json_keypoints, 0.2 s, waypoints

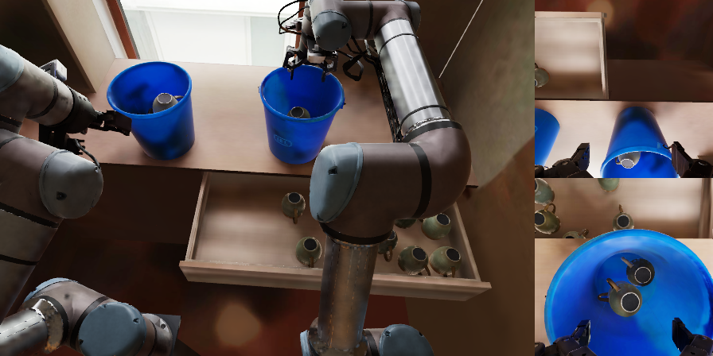R 707 -88 323, 12 3 -99, -1 100 3, 88. L 367 358 423, 48 -1 -88, 0 100 -2, 88. Camera -92 -13 946, 57 2 -82, 7 -100 2
{"right": {"points": [692.8, -91.6, 441.8, 707.8, -142.2, 321.3, 707.0, -34.7, 324.1]}, "left": {"points": [309.6, 360.0, 528.7, 367.0, 412.3, 422.5, 367.5, 304.7, 424.3]}}

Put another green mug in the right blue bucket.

{"right": {"points": [640.6, -83.0, 467.8, 655.1, -133.8, 347.4, 654.3, -26.2, 350.0]}, "left": {"points": [310.3, 360.9, 528.8, 367.0, 413.1, 422.2, 367.4, 305.6, 424.0]}}
